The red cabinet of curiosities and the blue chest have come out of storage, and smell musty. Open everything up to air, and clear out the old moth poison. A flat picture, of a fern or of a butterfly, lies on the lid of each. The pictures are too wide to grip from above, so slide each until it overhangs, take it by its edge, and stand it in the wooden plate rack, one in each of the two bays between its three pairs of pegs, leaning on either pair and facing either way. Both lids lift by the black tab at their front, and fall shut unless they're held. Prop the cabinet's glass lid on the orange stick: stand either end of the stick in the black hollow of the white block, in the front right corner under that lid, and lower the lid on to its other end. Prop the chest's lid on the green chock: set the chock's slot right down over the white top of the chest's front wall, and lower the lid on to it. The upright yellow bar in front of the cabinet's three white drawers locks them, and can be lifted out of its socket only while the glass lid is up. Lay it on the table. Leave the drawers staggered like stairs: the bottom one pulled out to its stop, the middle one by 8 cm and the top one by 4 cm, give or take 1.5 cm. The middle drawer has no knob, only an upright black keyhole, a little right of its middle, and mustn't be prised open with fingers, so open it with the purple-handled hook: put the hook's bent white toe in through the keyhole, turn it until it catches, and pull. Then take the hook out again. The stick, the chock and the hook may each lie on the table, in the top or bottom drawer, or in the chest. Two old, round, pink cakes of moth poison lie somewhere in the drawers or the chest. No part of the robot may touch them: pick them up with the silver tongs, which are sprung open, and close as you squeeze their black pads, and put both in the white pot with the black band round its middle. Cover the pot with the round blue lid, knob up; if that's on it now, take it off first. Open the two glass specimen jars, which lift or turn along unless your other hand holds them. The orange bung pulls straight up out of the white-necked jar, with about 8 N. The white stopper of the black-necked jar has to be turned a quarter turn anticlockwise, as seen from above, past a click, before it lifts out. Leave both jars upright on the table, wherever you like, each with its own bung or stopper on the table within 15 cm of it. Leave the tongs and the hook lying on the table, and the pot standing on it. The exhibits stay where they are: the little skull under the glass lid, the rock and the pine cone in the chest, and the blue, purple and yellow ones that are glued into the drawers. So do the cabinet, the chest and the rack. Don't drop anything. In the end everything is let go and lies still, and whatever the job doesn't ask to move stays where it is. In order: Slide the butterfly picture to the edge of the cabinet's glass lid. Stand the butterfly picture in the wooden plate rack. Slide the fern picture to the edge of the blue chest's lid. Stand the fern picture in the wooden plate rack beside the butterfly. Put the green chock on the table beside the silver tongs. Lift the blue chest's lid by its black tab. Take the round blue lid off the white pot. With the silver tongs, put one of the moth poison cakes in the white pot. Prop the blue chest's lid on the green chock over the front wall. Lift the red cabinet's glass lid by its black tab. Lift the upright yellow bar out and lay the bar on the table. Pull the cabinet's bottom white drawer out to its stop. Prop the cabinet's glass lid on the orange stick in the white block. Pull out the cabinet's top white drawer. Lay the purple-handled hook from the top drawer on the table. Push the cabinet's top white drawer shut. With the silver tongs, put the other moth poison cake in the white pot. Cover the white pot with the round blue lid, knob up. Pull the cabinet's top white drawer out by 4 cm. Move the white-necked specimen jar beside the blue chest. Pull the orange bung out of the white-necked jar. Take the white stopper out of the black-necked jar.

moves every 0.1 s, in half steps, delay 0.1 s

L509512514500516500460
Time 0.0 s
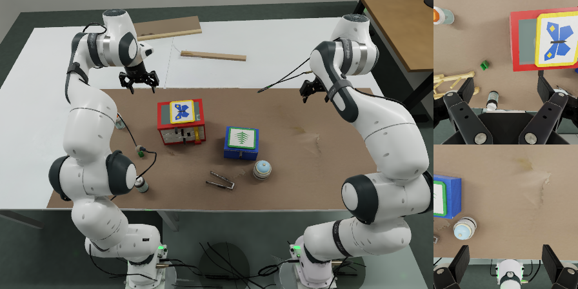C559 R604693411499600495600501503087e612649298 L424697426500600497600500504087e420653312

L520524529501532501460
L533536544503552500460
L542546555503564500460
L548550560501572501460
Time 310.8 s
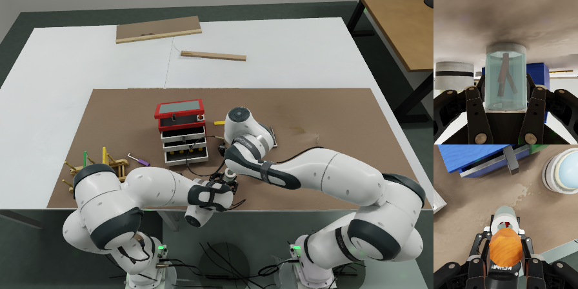C559 R521742369499600502590501456038e605648286 L520775366546547575415499553061e433649291

R488528594511500502490 L501500499500500500523
R476550589506504503490 L501500496500500500511
R467568584501504501490 L501498496
R467584567499504499490 L488480481
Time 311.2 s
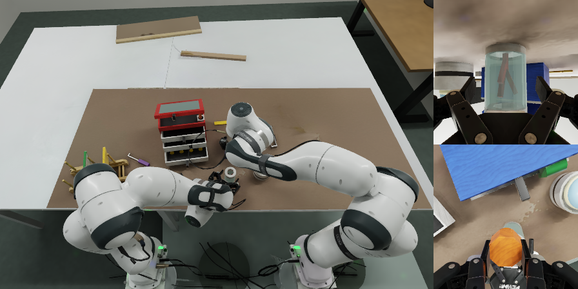C559 R521747379497600503589504454038e602649292 L520776366546547575415499553084e433649290

R466594553496502496490 L476462464
R474592538 L461446448503500500500
R480586531 L449432437
R486580528504502496490 L446432435
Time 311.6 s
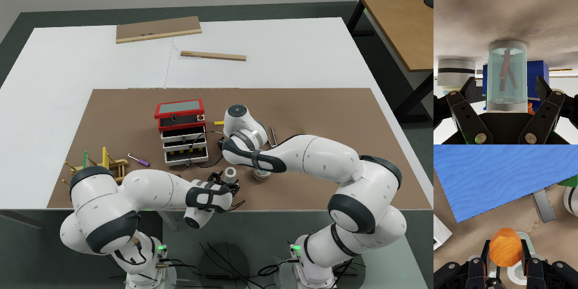C559 R519760382498600499589501454038e598651300 L518772363547546575415500553084e429648286

R488578525506502497490 L450436439
R491574522506502497490 L462454452500500503500
R492572517507504498490 L473472465
R492562517507504498490 L482484475
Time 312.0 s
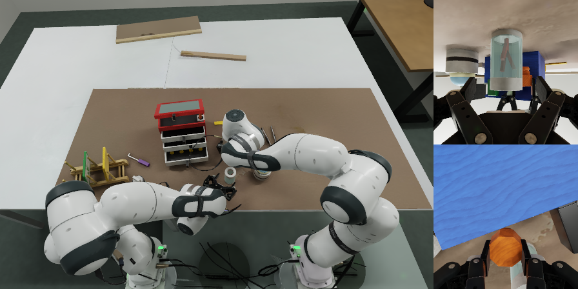C559 R519769383498600498589501454038e595653305 L514765357547545576415500553084e421648277

R494552516507502498490 L489494479
R494544513506502497490 L492496482
R495542512506502497490 L493496483
R494532513506502497490 L492496485
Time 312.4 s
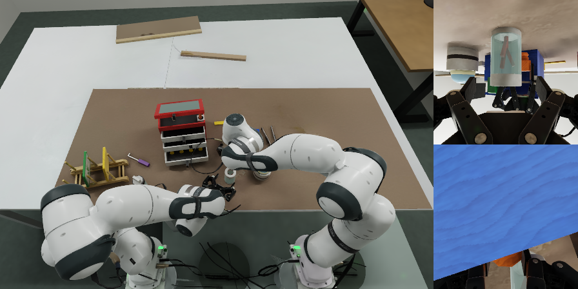C559 R519775383498600497589500454038e594654308 L514765357547545576415500552084e420648276

R494526513506502497490 L492496485
R494518516507502495490 L492496485
R494516516508502497490 L492496485
R492514515507502498490 L494494486
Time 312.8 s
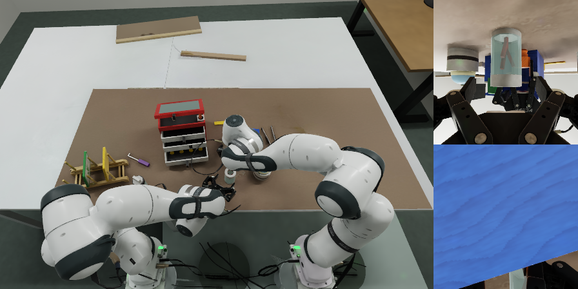C559 R519776383499600497589500454038e593654309 L514765356546546576415500552084e419648275

R492514515507504498490 L492494490
R492514512504502498490 L494494495
R493510507 L494498497
R493506505
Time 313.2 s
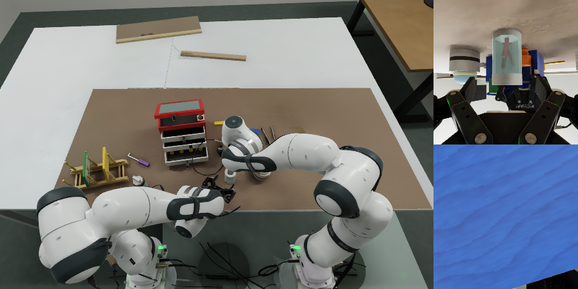C559 R519778384500600500589500453038e593655309 L513764354546547575415499553084e418648274

R494500503
R494496503
R496496502
hold
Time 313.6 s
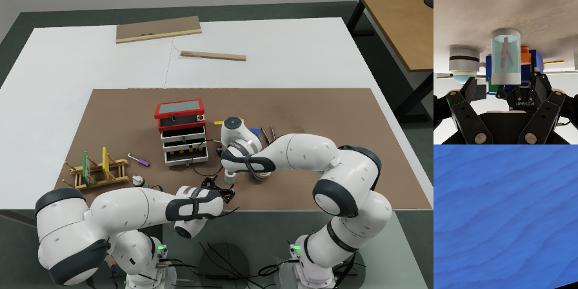C559 R518778384500600500588501453038e592655310 L513764354546547575415499553084e417648273

hold
hold
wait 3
L499474501500502500460
L494446500500502500460
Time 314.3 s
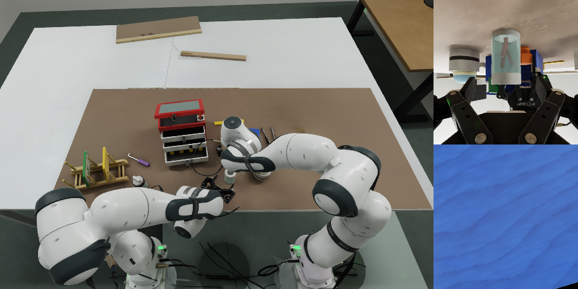C559 R518778385499600500588501453038e592655310 L513764354546547575415499553083e416648272

R501498499500500500525 L493406502501502501460
R501498499500500500525 L492372503506502500470
R501498499500500500525 L483350507508498500485
R501498499500500500518 L472344507510496501495
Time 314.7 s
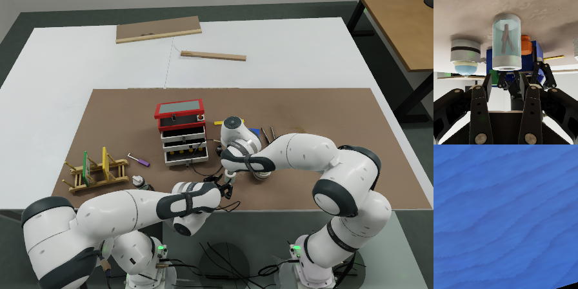C559 R518778385499600500588501453058e592655310 L513752354546548575415499553037e409651264

R501498499500500500505 L440356516513480498500
L413370524518464495500
R504476496 L388408531518448492500e460592342
R504454493499500499500 L373440536518436489500e465582374
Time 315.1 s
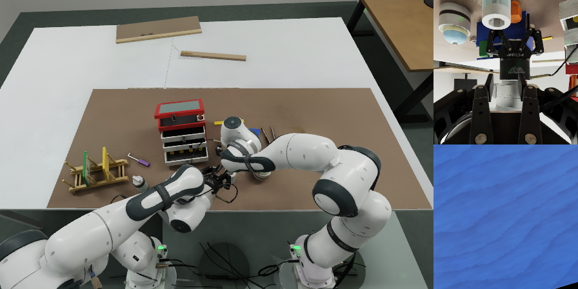C559 R518778385499600500588501453063e593655309 L507732357536545581409501540037e401658247

R502432489500500497500 L356464543515426492500
R498416485504500498500 L349480544510422492500
R490416469514496496520 L345486538503420494500
R482422454522494496520 L344490532497418494500
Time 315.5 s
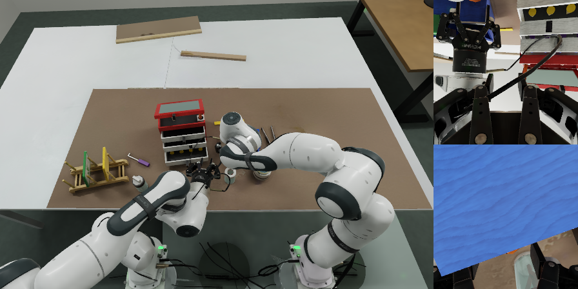C559 R516767384501600504589501454071e594653305 L484727364500542591400508497037e397666236

R472432442531490493519 L341492521490420493500
R467442435535488494505 L341492512483422492500e499498504
R465448431539486492500 L340488504474424490500e492498506
R461452433539484492500 L340486495467426486500
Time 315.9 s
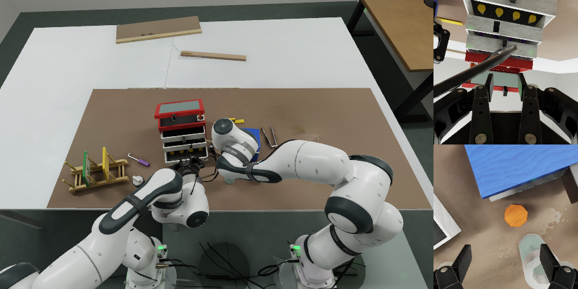C559 R510758377504598518591503460083e596651298 L463728366471550582408511461037e395667235

R457458431542484492500 L345486484458432481500
R451464429543482491500 L346486477452438476500
R442480424546480491500 L353486469447446469500
R437494421549480488500 L357486465446452462500
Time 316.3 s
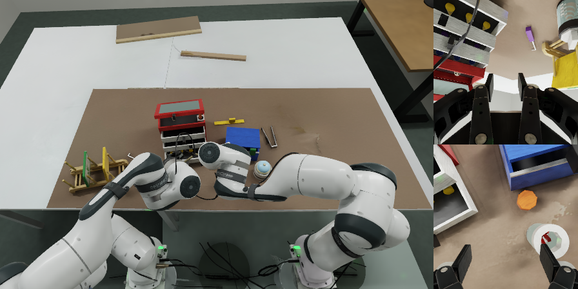C559 R500751368506591540595507470083e596650291 L440729363457573554428508431037e392667236

R431516416550478486500 L372488460445460456500
R422536413550478486500 L383488459445468450500e474514498
R415560415549476488500 L397502458446476449500e475510504
R409578415547476486500 L406516461448480447500
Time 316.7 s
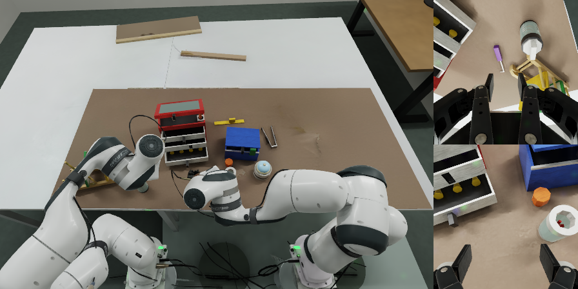C559 R490752355507575566598507483083e590652291 L423729357474594523442503418038e388670235

R405584420546476488500 L426554468461484457500
R404584421543476488500 L439584478473488465500
R417574419539474490500 L454594480480488477500
R429562417538474491500 L461594484485490484500
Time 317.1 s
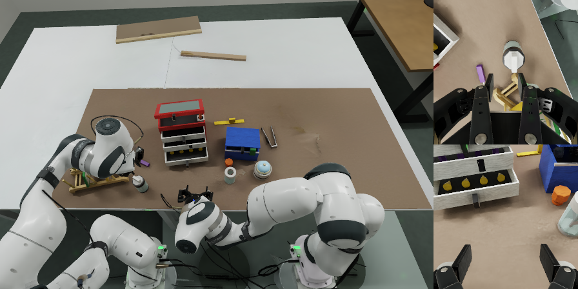C559 R478761343501554584600503497083e577657294 L414739353497600504447501415038e385671236

R452544440525480493500 L473564491493490493500
R473528462512488495500 L477534498497492500500
R485518484501494496500 L479512502499494504500
R493510496 L480504504500494506500
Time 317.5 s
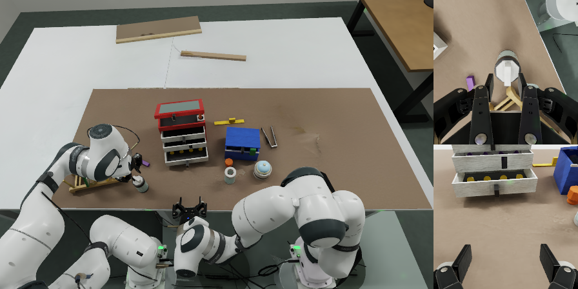C559 R473766336495544590600502504083e568662295 L413747352503600500448501414038e384672236

R496510496 L479502505500494506500
R498514496497498494500 L479502505500494506500
R500514494497496494500 L482502505500496506500
R498512496497496494500 L486502504500498506500
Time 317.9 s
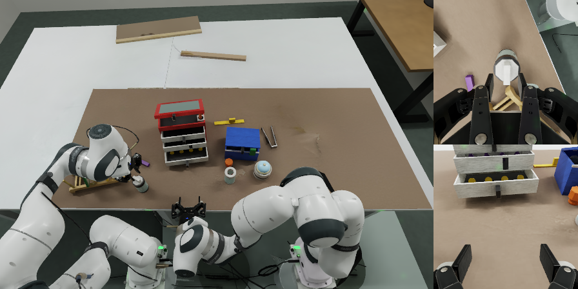C559 R472766336496544590600502504083e568663295 L412747352502600500450501413038e385672235

R498508496 L490500505500498506500
R498504496 L494498503
L496496502
L499496501
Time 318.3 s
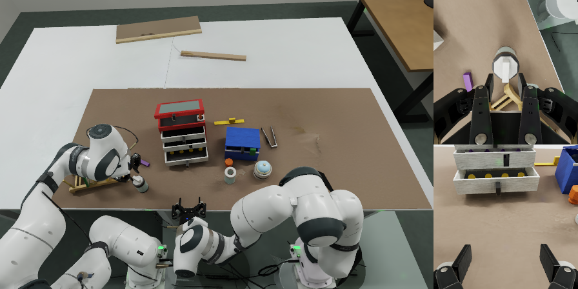C559 R472767335496545589600500505083e567663295 L411748352500600500450500413038e386671236

L499496501
hold
hold
hold
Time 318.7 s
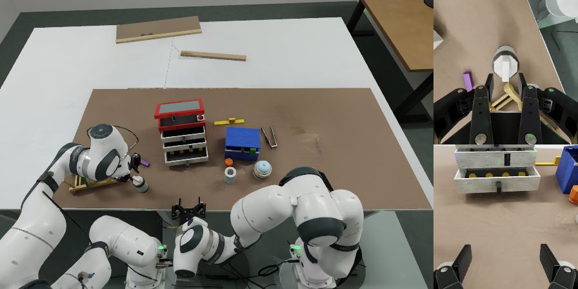C559 R472767335495545589600500506083e567663296 L411748352500600500450500413038e386671236

hold
hold
hold
hold
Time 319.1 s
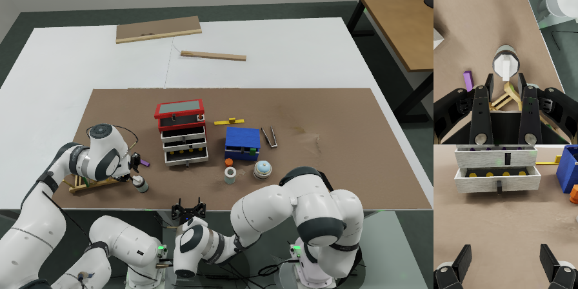C559 R472767335495545589600500506083e567663296 L411747352500600500451500413038e386671236

L500514500
L500526503501500501500
L500540503
L501550501
L501556499
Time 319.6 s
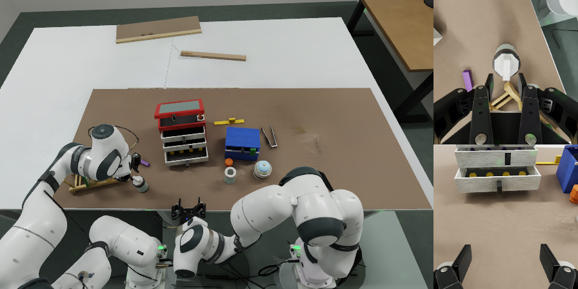C559 R472767335495545589600500506083e567663296 L410750353498600500451499413038e386670236

L503556497
L504552496
L505546494498500496500
L505534494
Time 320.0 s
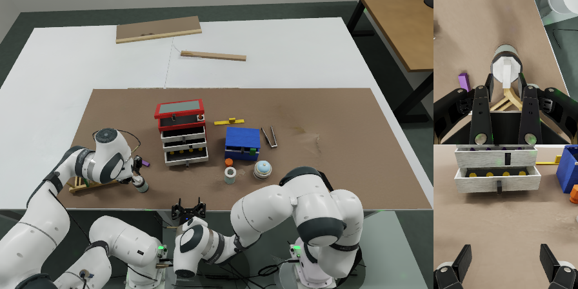C559 R472767335495545589600500506083e567663296 L410756353498600500451499413038e387669238

L504524496e489508498
L504516498e488510495
L507512498
L510510498
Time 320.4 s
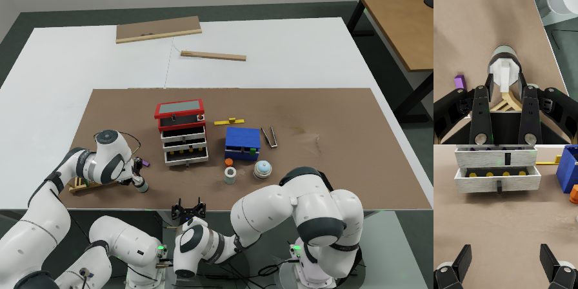C559 R472767335495545589600500506083e567663296 L409758352498600499451498413038e387668238

L510510498
L510508498
L510506498
L507502498
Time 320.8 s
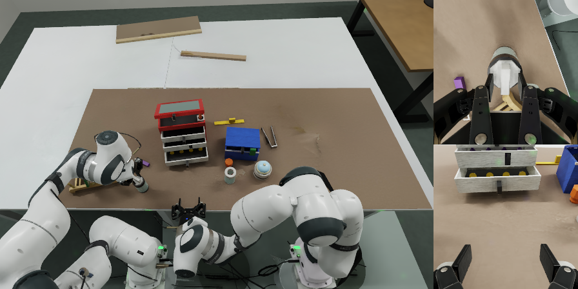C559 R472767335495545589600500506083e567663296 L410760352499600499451499413038e386668238

L504498498
hold
hold
hold
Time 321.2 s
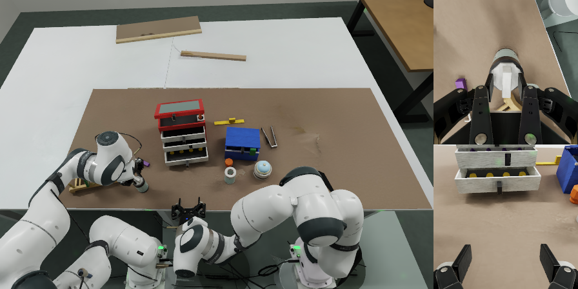C559 R472767335495545589600500506083e568663296 L411759352500600500451500413038e385669238

hold
hold
hold
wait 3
L497500497500500500462
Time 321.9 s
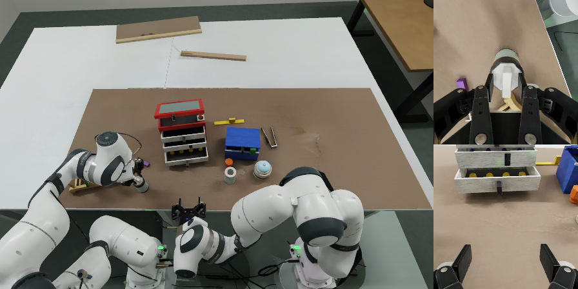C559 R472767335495545589600500506083e568663296 L411759352500600500451500413038e385670238

L497500497500500500462
L497500497500500500463
L499500499500500500478
L499500499500500500487
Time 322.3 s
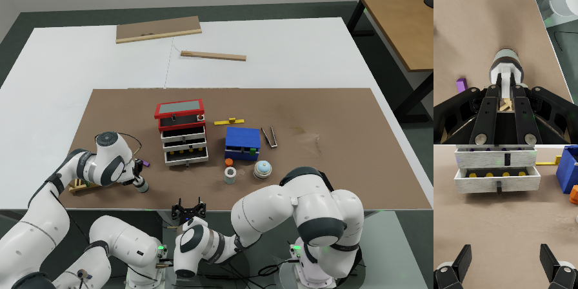C559 R472767335495545589600500506083e568663296 L411759352500600500451500413012e385670237

L499500499500500500487
L499500499500500500487
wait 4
L501480499
L504460496499502499490
L527448494499512499490
L552438496499520499490
L592446497499536499490
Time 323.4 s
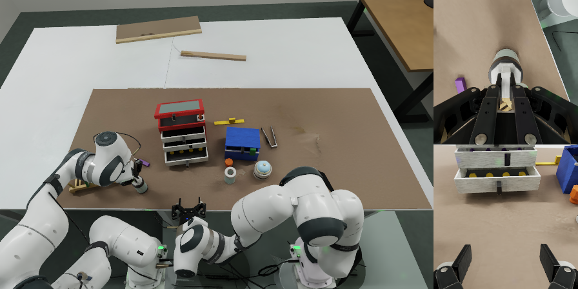C559 R472767335495545589600500506083e568663296 L412756351499600500449500414012e384671237

L619456497497546497490
L640466500497554497490
L650472501496556499490
L657474502497558500490
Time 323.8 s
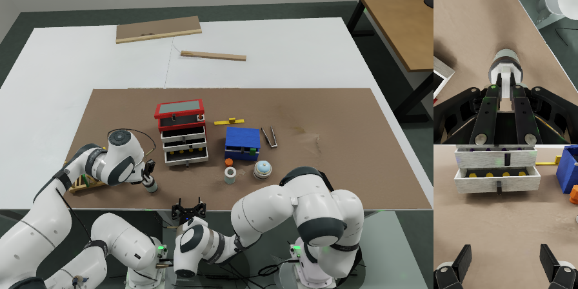C559 R472767335495545589600500506083e568663296 L429752349500600501430500428012e379671242

L660476505496560502490
L665478506496560502490
L669480507496562502490
L655492505497556500490
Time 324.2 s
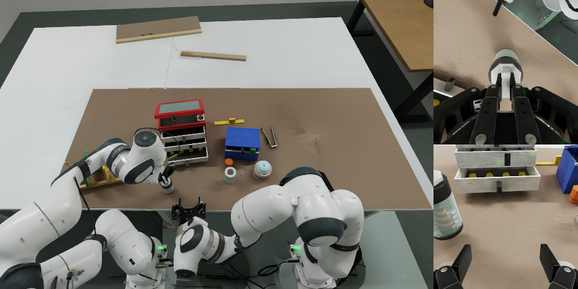C559 R472767335495545589600500506083e568663296 L451750347499600500413500451012e376666255

L642504501497550500490
L608522500497536497490
L581536497498524496490
R496508510 L557536500498516496490
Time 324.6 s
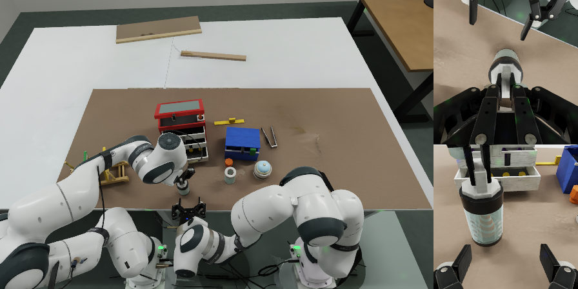C559 R472767335495545589600500506083e568663296 L466754346498600501405499470012e381659266

R494514522499500501500 L544532499500512497490
R492522533 L535528500498508496490
R491526537 L533524500500506494490
R491530540 L530516500500506494490
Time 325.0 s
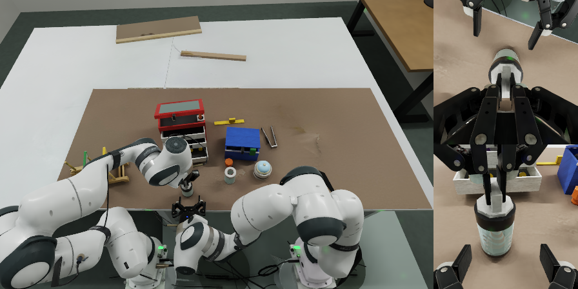C559 R472768339495545589600500506083e567663296 L468758346498600501404499471012e383657269

R491536540 L527510500500506494490
R491538543 L524504500498506496490
R489540544 L523502499498504496490
R492536544 L523502499
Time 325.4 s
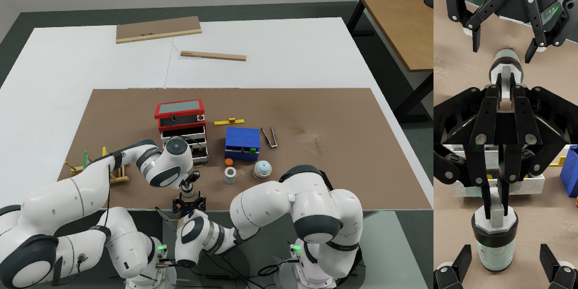C559 R472770345494545589600500507083e567664298 L468759346499600501404499472012e384657269

R496534543 L523502499
R494526530 L523502499
R494522519 L523502499
R492520509 L521502498
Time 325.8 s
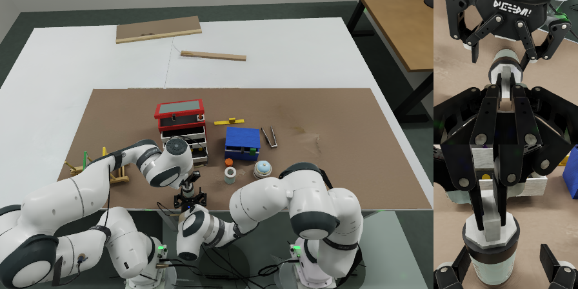C559 R472772349495545589600500506083e566665300 L469759345500600501404500472012e384656269

R490518505 L515502498
R492518503 L511500499
R492516503 L507500501
R492512503 L503500503
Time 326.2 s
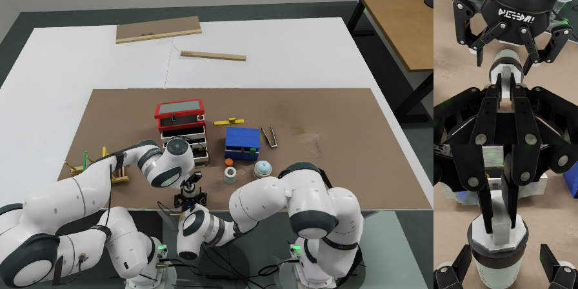C559 R472774350494545589600500506083e566665301 L471759345501600500404501473012e385656270

R492506500
R493500499
R496498499
R499496499
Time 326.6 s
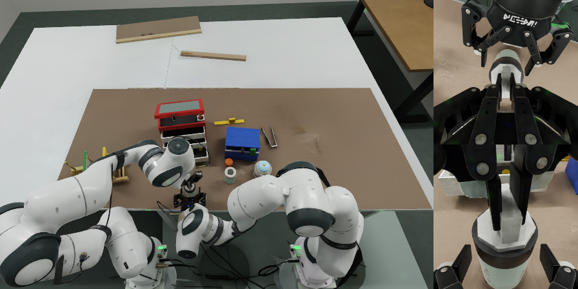C559 R471775350494546589600501506083e565666302 L471759345500600500404500473012e385656270

R503496500
R503498500
R504498501
R504498501
R504498501
R504498501
R504498501
R504498501501502499460
R504498501501502499460
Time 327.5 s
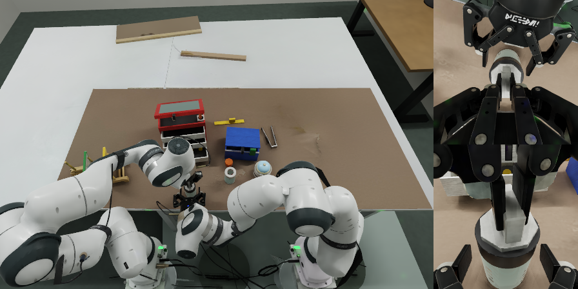C559 R471775350494546589600501506082e565667302 L471759345500600500404500473012e386656270

R504498498501502499460
R503498497501500499460
R503500497501500499460
R501500499501500499460
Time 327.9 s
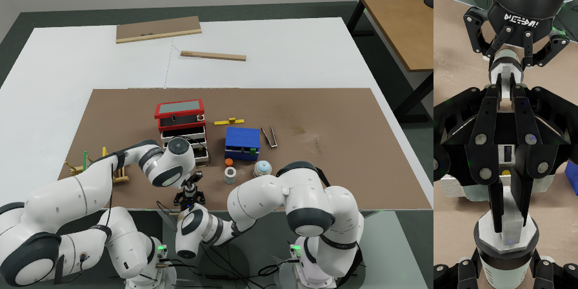C559 R471775350495546589600501505055e565667302 L471759345500600500404500473012e386656270

R501500499501500499460
hold
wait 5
L499500501500486500490
L500502500500472500490
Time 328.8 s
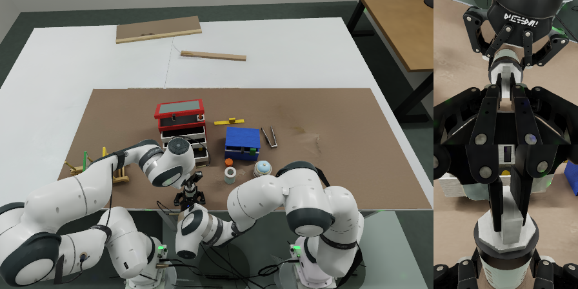C559 R471775350495545589600500505055e565667302 L471759345500600500404500473012e386656270

L499502501500448500490
L499502501500432503490
L499502501500420503490
L499502501500414503490
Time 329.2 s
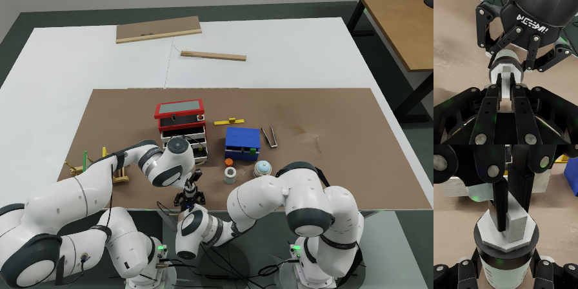C559 R471775350495545589600500506055e565667302 L471759345501600499415500448012e387655269

L499502501500410503490
L499502501500406503490
L499502501500404503490
L499502501500404503490
